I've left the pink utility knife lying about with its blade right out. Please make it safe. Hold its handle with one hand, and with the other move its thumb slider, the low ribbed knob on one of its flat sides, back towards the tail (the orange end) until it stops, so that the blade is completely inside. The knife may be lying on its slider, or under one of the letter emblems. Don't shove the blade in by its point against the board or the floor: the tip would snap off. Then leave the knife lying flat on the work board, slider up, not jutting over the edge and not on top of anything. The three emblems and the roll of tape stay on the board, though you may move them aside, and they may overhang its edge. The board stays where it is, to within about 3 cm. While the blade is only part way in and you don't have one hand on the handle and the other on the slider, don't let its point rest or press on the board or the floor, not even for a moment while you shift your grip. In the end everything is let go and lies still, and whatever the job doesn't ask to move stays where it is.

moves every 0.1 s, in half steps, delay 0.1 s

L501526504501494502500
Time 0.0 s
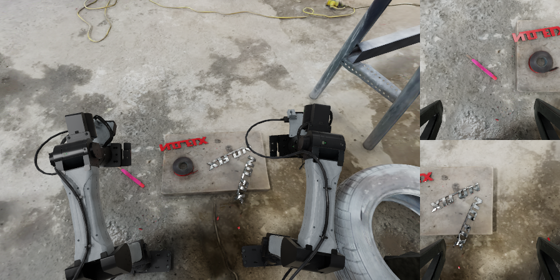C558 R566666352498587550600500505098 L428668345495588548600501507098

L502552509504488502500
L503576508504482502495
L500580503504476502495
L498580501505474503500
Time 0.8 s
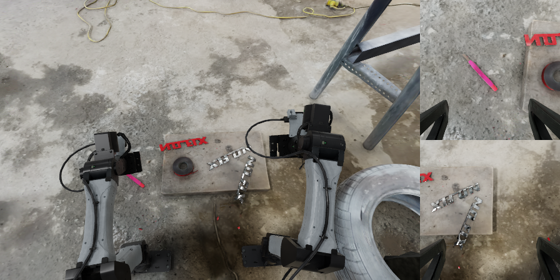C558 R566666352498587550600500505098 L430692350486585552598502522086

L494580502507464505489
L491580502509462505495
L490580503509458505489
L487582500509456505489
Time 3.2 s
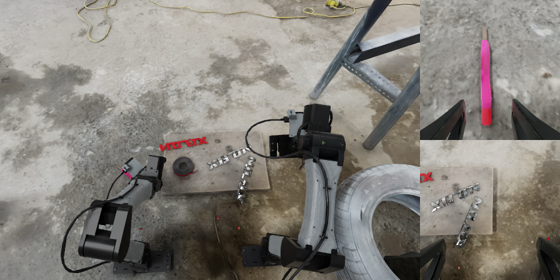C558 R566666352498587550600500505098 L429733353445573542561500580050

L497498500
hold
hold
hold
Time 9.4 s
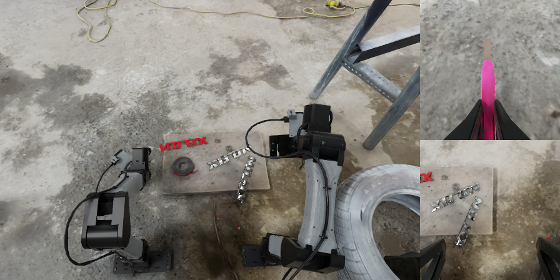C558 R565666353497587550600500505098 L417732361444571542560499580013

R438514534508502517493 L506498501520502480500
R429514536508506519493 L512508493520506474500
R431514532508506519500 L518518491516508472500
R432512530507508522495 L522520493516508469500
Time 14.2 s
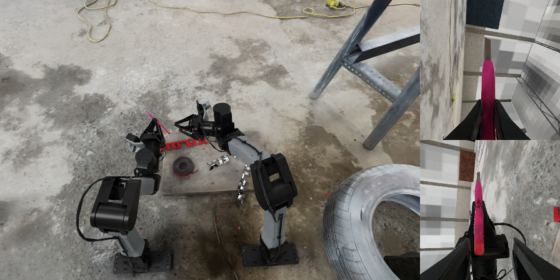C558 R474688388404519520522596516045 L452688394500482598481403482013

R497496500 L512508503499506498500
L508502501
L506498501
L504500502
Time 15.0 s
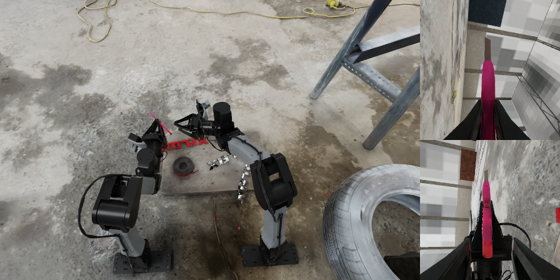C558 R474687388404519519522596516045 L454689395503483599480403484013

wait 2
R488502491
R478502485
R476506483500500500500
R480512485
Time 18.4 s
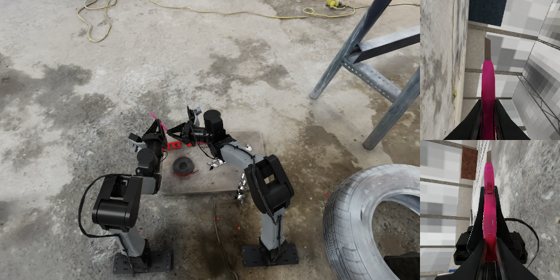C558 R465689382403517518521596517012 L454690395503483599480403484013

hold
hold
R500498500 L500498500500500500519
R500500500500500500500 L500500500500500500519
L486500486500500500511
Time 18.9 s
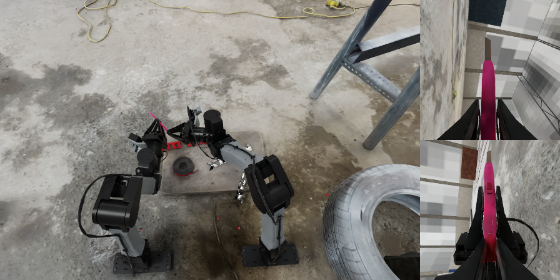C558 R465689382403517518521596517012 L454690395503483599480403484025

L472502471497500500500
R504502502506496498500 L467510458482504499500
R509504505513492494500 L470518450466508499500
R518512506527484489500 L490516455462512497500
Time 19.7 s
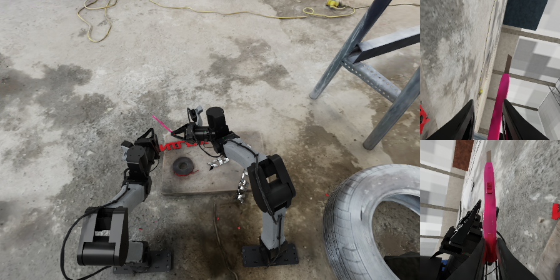C558 R470692382404525513528590533013 L449697386506519598481404520031

R531546514550466486500 L529498495467512493500
R533554512550466486500 L533502500467512493494
R535552516551466488500 L538506500464512493494
R535550516553466489500 L544510501464512493493
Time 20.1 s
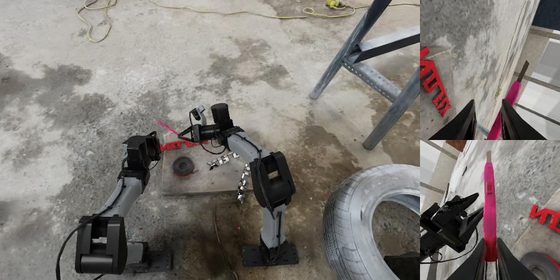C558 R476698382406533505531578554013 L452700384511543590481412544027

R535550518554466491500 L547520504461510493500
R535554518554466491500 L547532504458510495495
R538558519554466491500 L547536504457510493500
R538560519552466492500 L546534507457510493495
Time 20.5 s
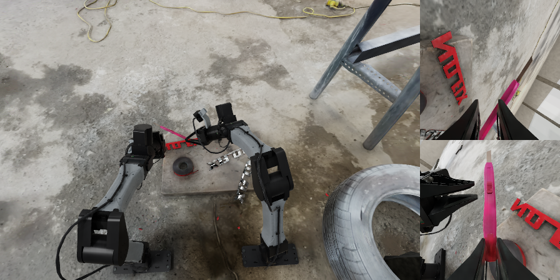C558 R482705383409542499528562574013 L458703384515563576483426565020

R539562520552466492500 L549536507457508493500
R540564522551468490500 L552538508457508493494
R541568523553468489500 L553540506457508493495
R541574523551470488500 L553544506457508493495
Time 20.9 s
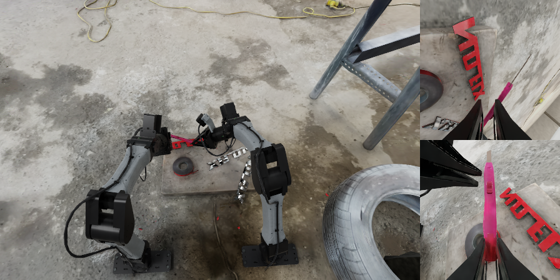C558 R489712383413549495518541589013 L464708385519580556487445583013

R543578522549470487500 L555546505454508493500
R546584520544472485500 L558550505454508493500
R546586520543472484500 L556552507455506492500
R532568515530480489500 L542538502469504494500
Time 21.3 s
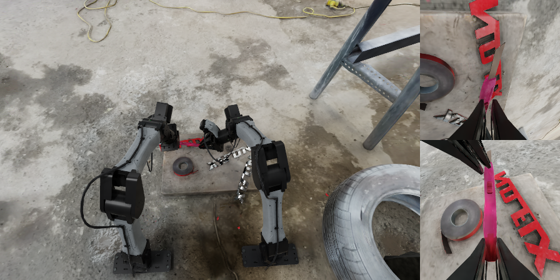C558 R495721385418557496507516598013 L472715386521592533491468594009

R527566512519484492500 L538538500472502494495
R523564507512488496500 L538538496471502495495
R524568504508492497500 L539542497471502495500
R521562501 L533542494473502495500
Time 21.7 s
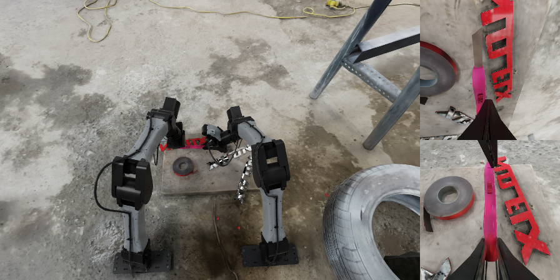C558 R499726387421561499498499600013 L477719388523595519493482598000

R516560495493498498500 L527536492479500496500
R512556493487498500500 L523530494482500496500
R511554494486500501500 L521528491482500496500
R511550494487502503500 L521532491482500496500
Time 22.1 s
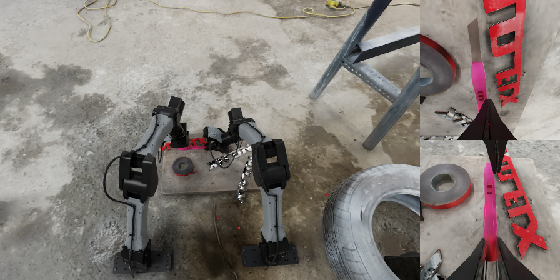C558 R500730388422563499495495600013 L480723388524596511494490599000

R509544495487502503500 L520532490483500498500
R509544495487502503500 L521532488483500498500
R509546493486502501500 L519530488483500498500
R509546493484502502500 L516526488486500498500
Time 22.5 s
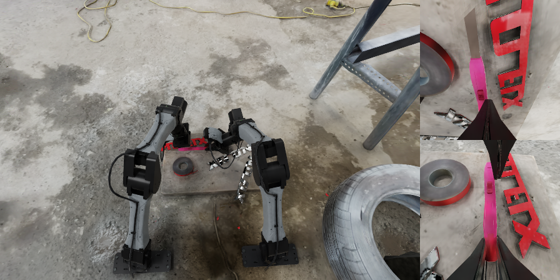C558 R501731388422563499495494600013 L482725388524597506495495600000

R509544493484504502500 L511522489489498499500
R508540494484504502500 L510518487490498497500
R507538492485504504500 L510516487490498497500
R507538492485504504500 L510516487490498497500
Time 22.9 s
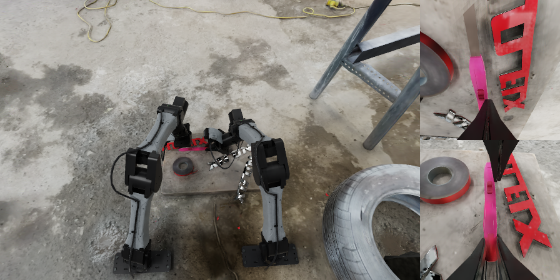C558 R501732388422563499494494600013 L482726389524597504496496600000

R508538491484502502500 L509516488490498497500
R505532491487502503500 L507516489492498499500
R501516494490502503500 L505510493
R501514494493502501500 L502504496
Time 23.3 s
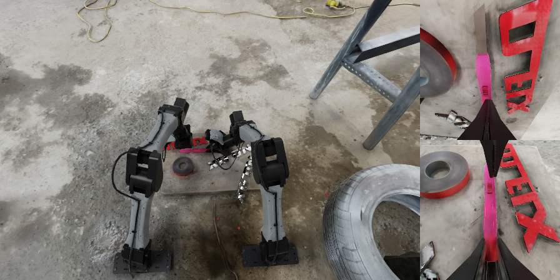C558 R502735388421562498495497600013 L483728387525597501495500600000

R501512494494500499500
R499512493
R499512496
R500512497
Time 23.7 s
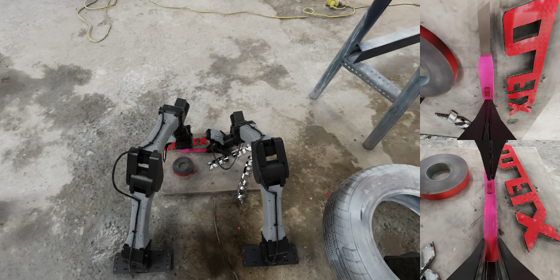C558 R502735388420560498496499600013 L484728387525597501495501600000

R502512499
R502510499 L496500498498500501506
R503510500 L492498496496498501506
R503510500 L493506501496498501506
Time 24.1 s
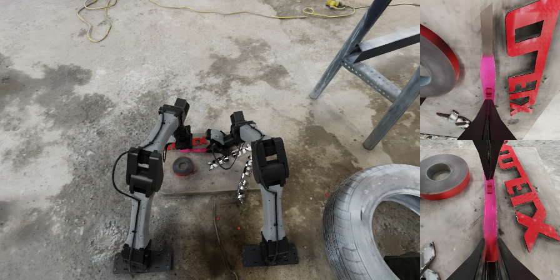C558 R502735388420560497496499600013 L483728386525597500495502600001

R503512500 L495512504497498500505
R503512500 L495514504498498501505
R503512500 L496514501498498501500
R503510500 L497514502498500501500
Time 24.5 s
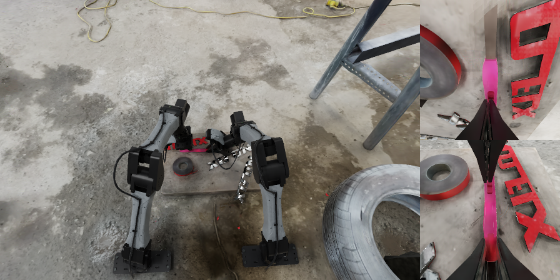C558 R502735388420560497496499600013 L483729386525597498495504600002

R503512500 L493516501496500501500
R503510500 L494520502
R503512500 L495514504
R503512500 L495512504498500501500
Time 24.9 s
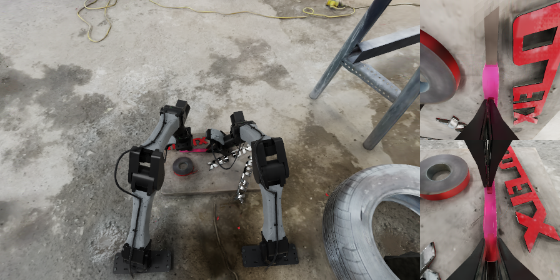C558 R502735388420560497496499600013 L483731386524597496494505600002

R503510500 L496512501
R503510500 L495512504
R503510500 L495512504
R503512500 L495512504
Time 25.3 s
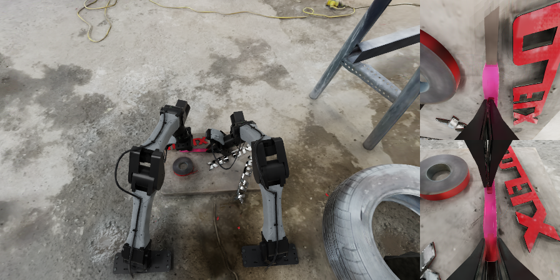C558 R502735388420560497496499600013 L483731386524597496494506600002

R503510500 L495512504
R503510500 L494512502
R503512500 L496512501
R503512500 L497512500
R503510500 L497510500
R503510500 L497510500
R503510500 L497510500
R503512500 L504510499
R503510500 L509508498500502500500
R503512500 L518508501500504500500
R503512500 L527506502502506499500
R503512500 L540504502503510500500
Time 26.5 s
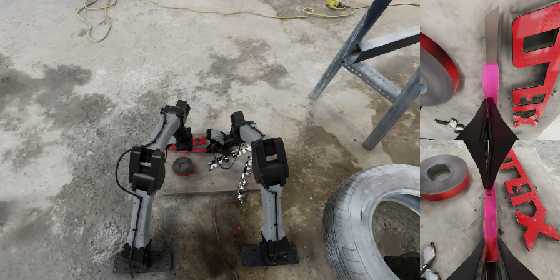C558 R502735388420560497496500600013 L484732386524597495495506600002

R503510500 L551498500504512499500
R503510500 L543500499504510499500
R503512500 L538500500504510499500
R503512500 L533500500504508499500
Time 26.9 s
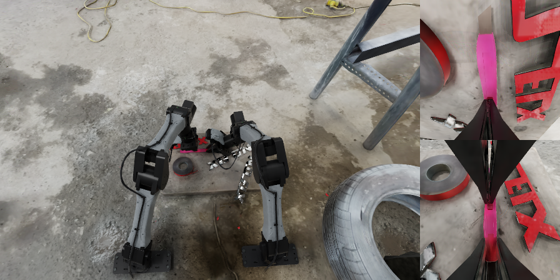C558 R502735388420560497496500600013 L489732387524597495499505600002

R503510500 L536500500504508499500
R503510500 L530502499504508499500
R503510500 L530502499504508499500
R503510500 L530502499503508500500
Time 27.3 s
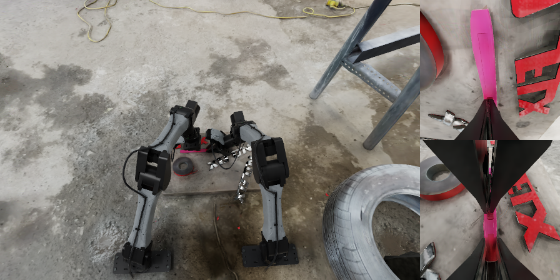C558 R502735388420560497496500600013 L492732387525597496501504600002

R503510500 L530502499503508500500
R503510500 L528502501503506500500
R503510500 L527502499503506498500
R503510500 L525504496502506499500
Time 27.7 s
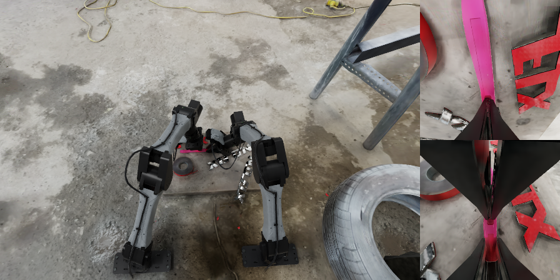C558 R502735388420560497496500600013 L494732387524597497503502600002

R503510500 L522504495
R503510500 L521504494
R503510500 L521504494
R503510500 L518504494
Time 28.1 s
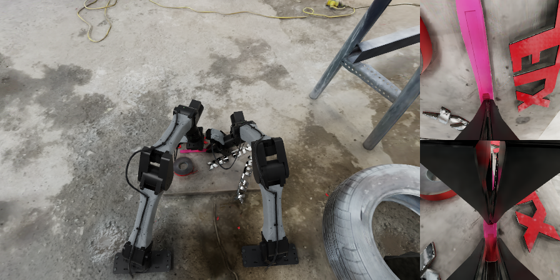C558 R502735388420560497496500600013 L495732388524597497504502600002

R503510500 L518504494
R503510500 L518504494
R503510500 L517504492
R503510500 L515504493
R502502499500500497500 L508496497499502498500
R500494500500500500500 L497490500500500500500
R500494500500500500520 L485478497
R500494500500500500520 L474466493
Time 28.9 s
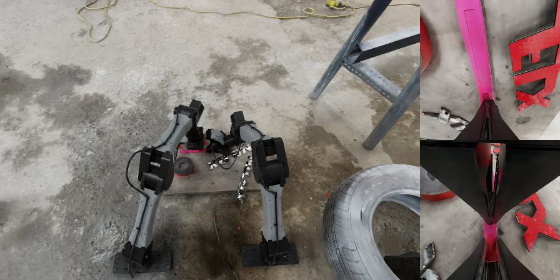C558 R502735387420560497496500600016 L495732388524597497504502600002

R500486503502500499512 L454448488
R502478506 L438430480
R502476509506500498500 L438424483506500498500
R503456510506500498500 L431402480512502496500
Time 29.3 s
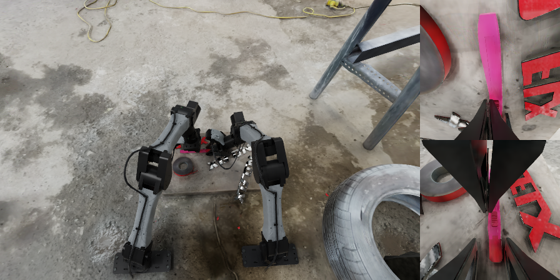C558 R502735386420559495496503600031 L490732385522597493503506600002

R504434512509500498500 L425392473512504496500
R508406517513500500500 L413390461510504497535
R510378523518500504500 L409390462512502496535
R511364527522498505533 L419400462512504496540
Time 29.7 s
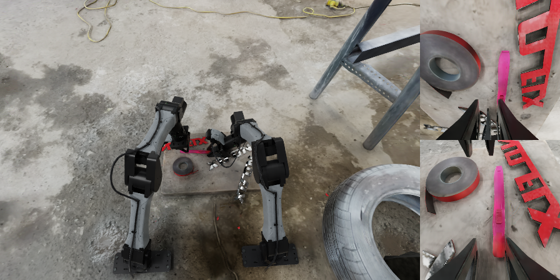C558 R503733384422562490497511599031 L478721381523597493503506600029

R515358532527498509533 L427410463510504497527
R512378531532498508515 L455434472510506497514
R505400526530498509500 L475452481510506497500
R499416518526498507500 L489462486509504498500
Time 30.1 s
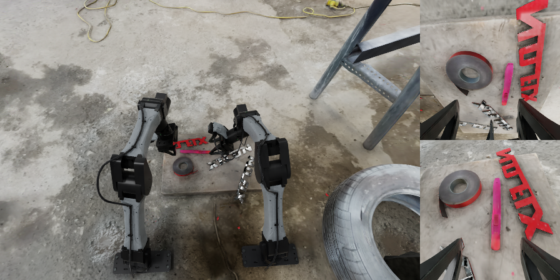C558 R505724385422562490497511599063 L469713378524597495503505600063

R498422517525498509500 L493464488509504498500
R498422517525500509500 L491462489509502498500
R498422517523500507500 L491462489509502498500
R498428514521500507500 L494466492509500498500
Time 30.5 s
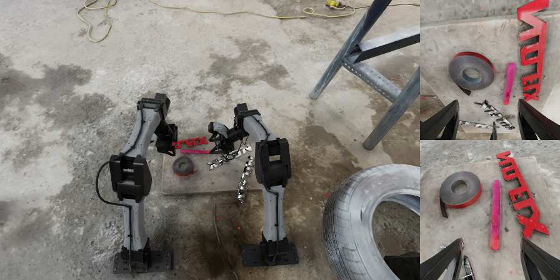C558 R506722386422562491496509600063 L468712377524597495504504600063

R499446511515500506500 L493476495
R498474504507500505500 L496490495
R499496498
R499504498 L499504498
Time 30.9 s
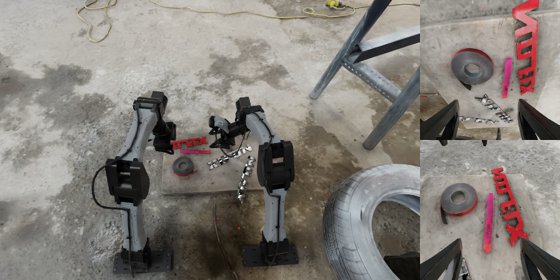C558 R505714388421561497496500600063 L468708376525597499505500600063

R499504498
R499506498
R499506498
R500506497
R500506497
R500506497
R500506497
R500506497
R500506497
R500504497
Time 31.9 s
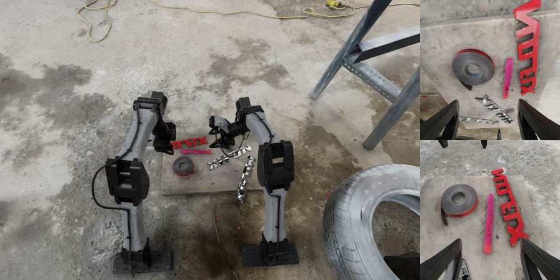C558 R505714388420560497496500600063 L467708376525597498504500600063

hold
hold
hold
hold
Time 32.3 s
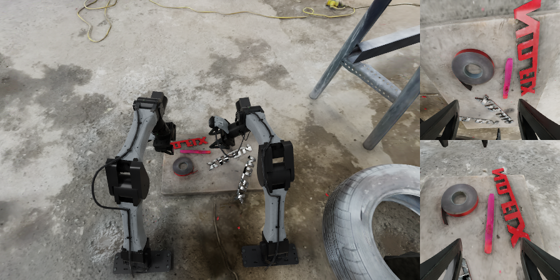C558 R505714387420560496496501600063 L467708376525597498504500600063

hold
hold
hold
hold
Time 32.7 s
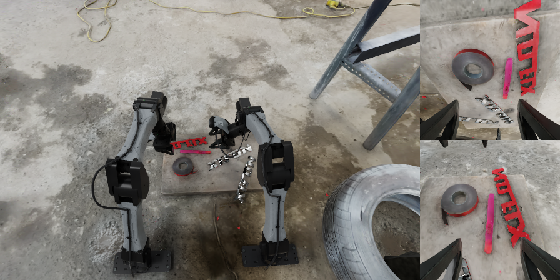C558 R505714387420560496496501600063 L467708376525597498504500600063

hold
hold
hold
hold
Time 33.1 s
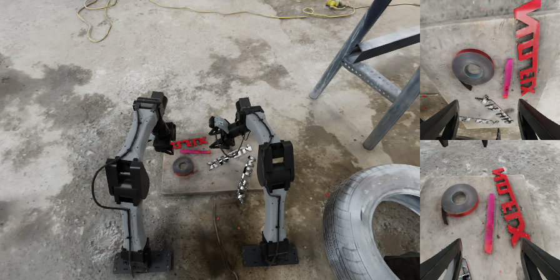C558 R505714387420560496496501600063 L467708376525597498504500600063

done
